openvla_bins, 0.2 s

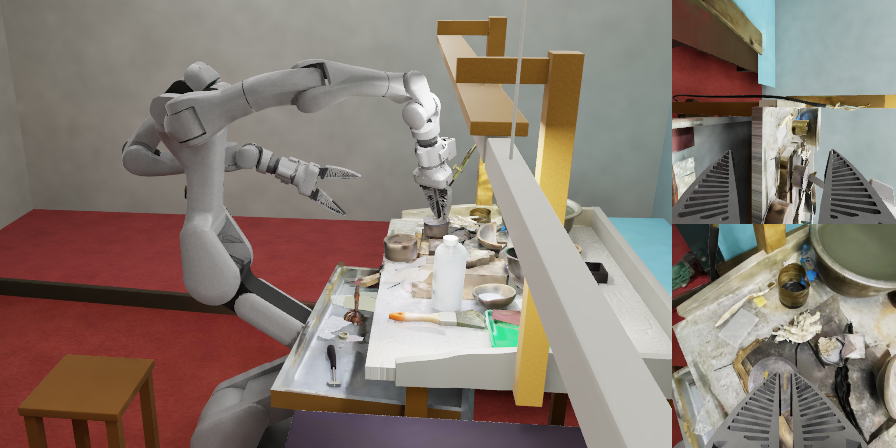R 296 -27 1924, 24 78 58, 75 23 -62, 13. L 45 -91 2127, 93 36 2, 34 -87 -35, 119. Camera 938, 0 -94 -34

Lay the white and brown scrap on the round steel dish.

128 128 128 128 128 128 32 128 128 128 128 128 128 253
